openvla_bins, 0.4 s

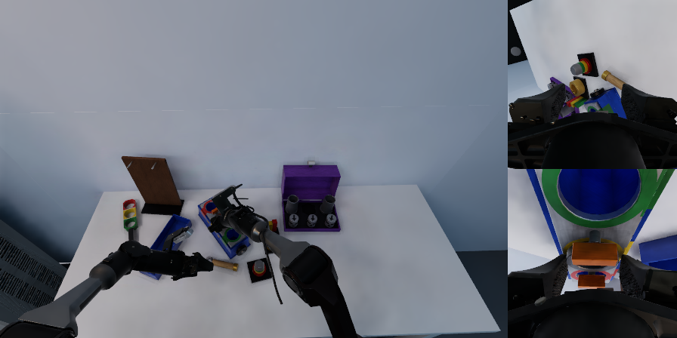R -121 178 952, -39 14 91, -77 49 -41, 54. L -155 297 768, 73 37 58, -69 44 58, 73. Camera 916, 0 -67 -74

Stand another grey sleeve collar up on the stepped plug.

128 116 116 128 129 129 170 128 128 128 128 128 128 189
